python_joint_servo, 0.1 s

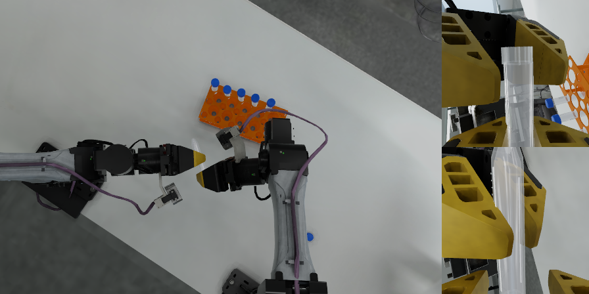R joints 31 109 86 -80 -65 -26, 201 -18 187, -55 73 -42, 41 -21 -89, 41. L joints -53 68 23 34 1 94, 224 13 193, 59 -79 -17, -5 18 -98, 13. Camera 211 -50 971, 8 5 -100, 55 -84 0
right.servo_j([0.539, 1.907, 1.503, -1.394, -1.128, -0.453])
right.gripper.move(0.041)
left.servo_j([-0.926, 1.180, 0.405, 0.600, 0.009, 1.642])
left.gripper.move(0.013)

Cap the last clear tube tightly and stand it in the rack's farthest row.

right.servo_j([0.439, 1.933, 1.577, -1.571, -1.060, -0.663])
right.gripper.move(0.042)
left.servo_j([-0.919, 1.212, 0.452, 0.527, 0.039, 1.646])
left.gripper.move(0.000)
